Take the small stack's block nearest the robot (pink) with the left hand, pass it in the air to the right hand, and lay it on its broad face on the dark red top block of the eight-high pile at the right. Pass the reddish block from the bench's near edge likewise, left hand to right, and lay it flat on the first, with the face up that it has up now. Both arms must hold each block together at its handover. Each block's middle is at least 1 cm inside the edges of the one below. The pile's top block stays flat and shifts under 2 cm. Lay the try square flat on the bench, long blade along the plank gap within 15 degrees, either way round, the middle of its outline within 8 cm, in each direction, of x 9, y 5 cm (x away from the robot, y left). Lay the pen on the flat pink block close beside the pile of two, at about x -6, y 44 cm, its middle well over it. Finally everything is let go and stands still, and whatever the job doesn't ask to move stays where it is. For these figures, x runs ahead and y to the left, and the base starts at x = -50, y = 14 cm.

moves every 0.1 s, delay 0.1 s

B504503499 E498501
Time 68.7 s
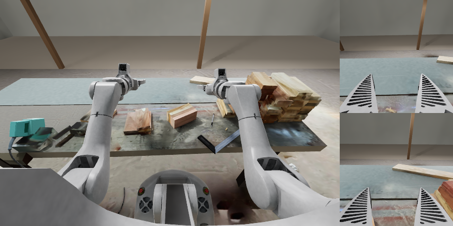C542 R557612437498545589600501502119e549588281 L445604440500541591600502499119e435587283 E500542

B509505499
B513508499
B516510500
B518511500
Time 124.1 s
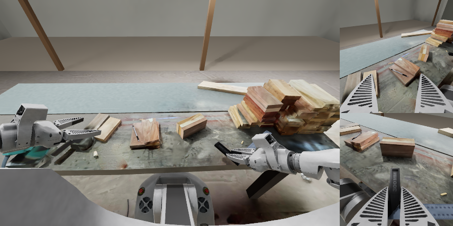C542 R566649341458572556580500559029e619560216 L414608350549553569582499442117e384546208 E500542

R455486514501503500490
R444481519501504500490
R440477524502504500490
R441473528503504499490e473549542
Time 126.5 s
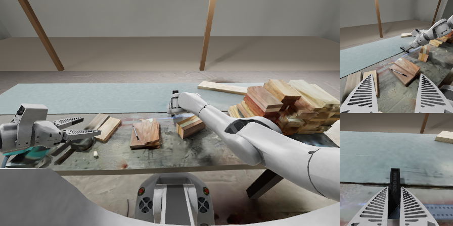C542 R501661431494572569600501507029e539576299 L414608350549553569582499442117e384546208 E500542

R500510505
R500504504
R500500503501500499523
R501499501500500499523
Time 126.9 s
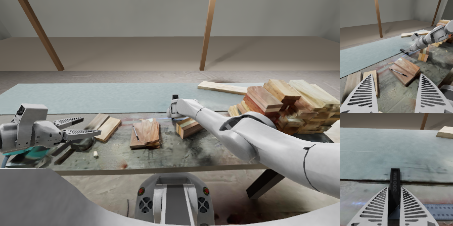C542 R501666432495572569600501507029e535574300 L414608350549553569582499442117e384546208 E500542

R501499501500499499521
R501498501
R501498502
R502500501
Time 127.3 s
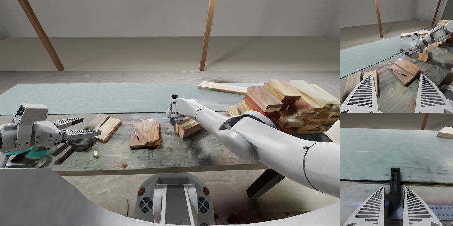C542 R501666432494572569600501507050e535573300 L414608350549553569582499442117e384546208 E500542

hold
R501498502
R501498502
R501498501
hold
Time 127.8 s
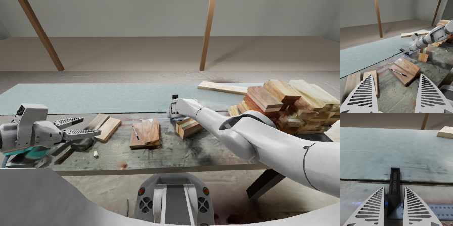C542 R501666432494572569600501507050e535573300 L414608350549553569582499442117e384546208 E500542

hold
R502502499
R502502499
R502501499
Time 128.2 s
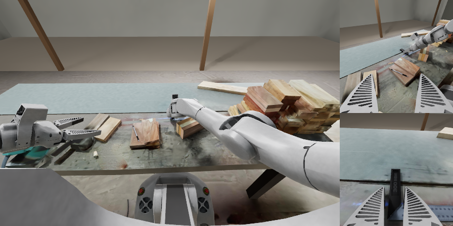C542 R501665433494572569600501507050e535573300 L414608350549553569582499442117e384546208 E500542

hold
hold
R502502499
R501502499
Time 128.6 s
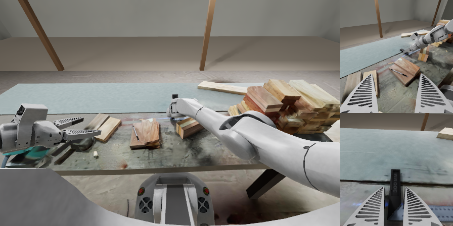C542 R501665433494572570600501507050e535573300 L414608350549553569582499442117e384546208 E500542

R501502499
hold
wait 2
R500488497502500500500
R500476494504500500500
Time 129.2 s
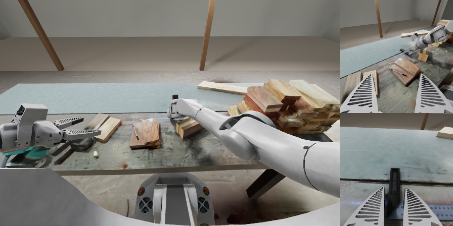C542 R501664433495571570600500507050e536575299 L414608350549553569582499442117e384546208 E500542

R503467482505500501506
R504459474506501501506
R504459467506500501513
R503461463506500501511
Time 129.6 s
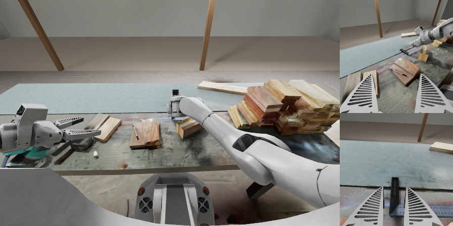C542 R502647427495564577600499507056e545585289 L414608350549553569582499442117e384546208 E500542

R504470468505500501512
R502480474504500501508e502514470
R503492486e496508481
R498501492
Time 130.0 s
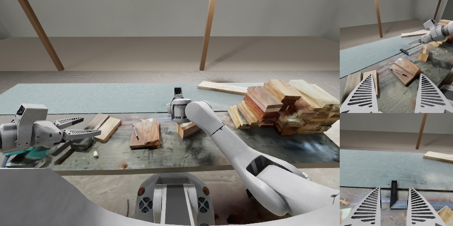C542 R503635417495558581600499507070e550593278 L414608350549553569582499442117e384546208 E500542

R500501498
hold
hold
hold
hold
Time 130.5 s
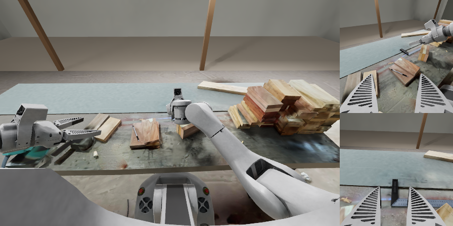C542 R503635415495558581600500507070e549593276 L414608350549553569582499442117e384546208 E500542

hold
hold
hold
hold
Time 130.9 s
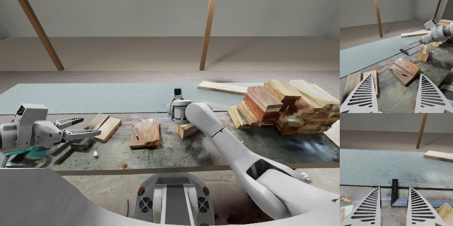C542 R503635415495558581600500507070e549593276 L414608350549553569582499442117e384546208 E500542

hold
hold
hold
hold
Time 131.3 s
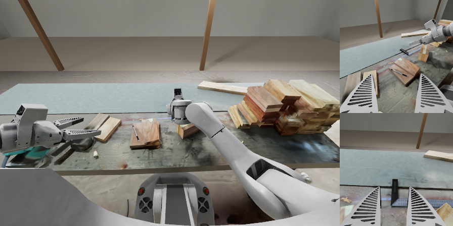C542 R503635415495558581600500507070e549593276 L414608350549553569582499442117e384546208 E500542

hold
hold
hold
hold
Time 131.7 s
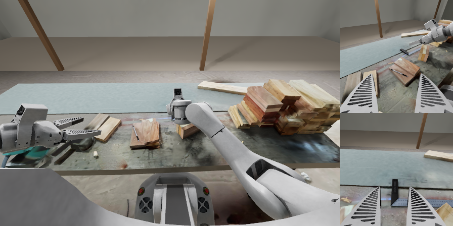C542 R503635415495558581600500507070e549593276 L414608350549553569582499442117e384546208 E500542

done
